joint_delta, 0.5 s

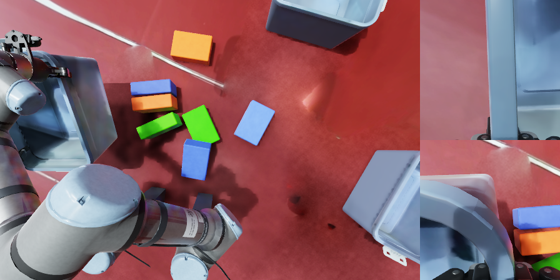R joints -34 -132 -70 -61 83 48, 580 401 494, 18 3 -98, 12 -99 -1, 15. L joints 1 -124 -116 -27 61 83, 254 694 355, 48 4 -88, 12 -99 1, 17. Camera 428 -198 1190, -4 5 -100, 11 -99 -6

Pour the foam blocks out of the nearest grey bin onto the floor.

R491467520472544504485 L491504518479556504483
